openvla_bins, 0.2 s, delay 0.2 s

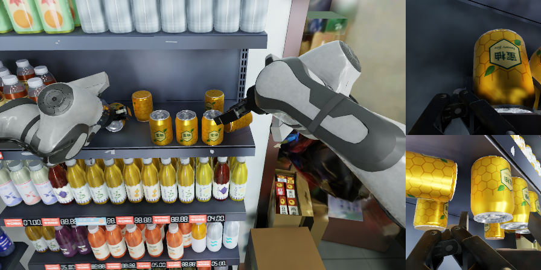R 63 -54 727, -60 26 76, -63 44 -64, 75. L -287 -48 856, 2 7 100, 96 -28 0, 67. Camera 474, 0 -82 -57

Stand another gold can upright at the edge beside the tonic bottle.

128 128 128 128 128 128 215 128 128 128 128 128 128 78
